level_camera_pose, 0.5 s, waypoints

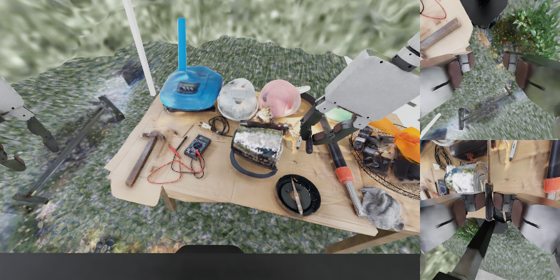R 332 465 396, -26 96 8, 91 28 -32, 19. L -546 475 330, 16 98 -14, -69 1 -72, 83. Base. Head 0 50. Camera 1373, 0 77 64, 100 0 0
R583616349474596508591528468019 L363619332516598486431501428083 B500500500 E500500

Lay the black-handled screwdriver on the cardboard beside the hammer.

R578612352470595510589532468019 L363619332515598486431501428082 E501500
